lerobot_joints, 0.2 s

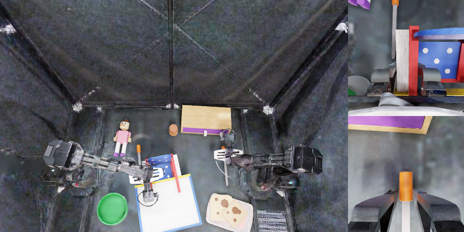R joints -15 -15 65 -44 38 108, 143 -298 19, 46 1 -89, 2 -100 0, 20. L joints -7 5 13 10 76 66, -12 113 132, 15 6 -99, 23 -97 -2, 28. Camera -231 -23 1260, 43 1 -90, 2 -100 0
{"right_j1.pos": -14.8, "right_j2.pos": -14.7, "right_j3.pos": 65.2, "right_j4.pos": -44.3, "right_j5.pos": 38.4, "right_j6.pos": 108.0, "right_grip.pos": 30, "left_j1.pos": -6.8, "left_j2.pos": 5.1, "left_j3.pos": 13.1, "left_j4.pos": 9.6, "left_j5.pos": 76.0, "left_j6.pos": 66.0, "left_grip.pos": 43}

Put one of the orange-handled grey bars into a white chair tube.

{"right_j1.pos": -14.9, "right_j2.pos": -15.1, "right_j3.pos": 65.2, "right_j4.pos": -44.1, "right_j5.pos": 38.8, "right_j6.pos": 107.7, "right_grip.pos": 0, "left_j1.pos": -6.8, "left_j2.pos": 5.1, "left_j3.pos": 13.1, "left_j4.pos": 9.6, "left_j5.pos": 76.0, "left_j6.pos": 66.0, "left_grip.pos": 0}
